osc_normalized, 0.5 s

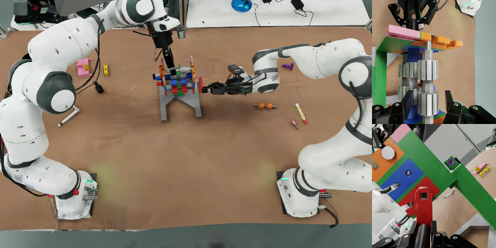R 413 -87 199, -11 99 -1, 74 8 -67, 23. L 431 53 326, -55 -29 -78, -80 -7 59, 47. Camera -177 3 1172, 39 0 -92, -1 -100 0

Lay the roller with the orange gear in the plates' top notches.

[-0.001, 0.046, -0.001, 0.005, -0.003, -0.003, 0.99, 0.000, 0.000, 0.000, 0.000, 0.000, 0.000, -0.12]
